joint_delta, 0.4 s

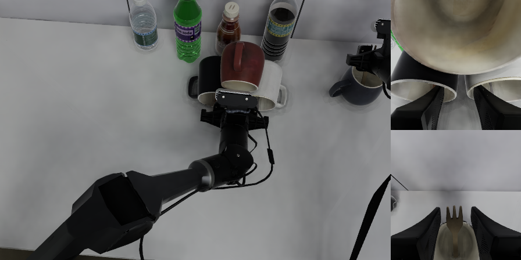R joints -9 130 -96 27 14 -34, 603 -355 112, 75 4 -67, 4 -100 -1, 45. L joints -51 149 -108 88 44 -115, 494 -68 37, 87 -1 -49, -2 -100 -2, 43. Camera 21 -24 948, 39 4 -92, 10 -100 0

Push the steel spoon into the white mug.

R500500500500500500501 L505521476529499481501
